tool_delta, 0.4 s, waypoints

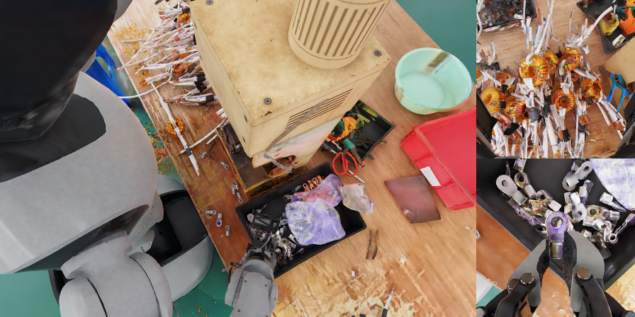R 83 883 39, 22 85 47, 95 -8 -30, 12. L -51 586 675, 81 55 20, 23 0 -97, 121. Camera 996, 0 94 33, 100 0 0

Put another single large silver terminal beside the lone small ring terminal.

R406501474502497493488
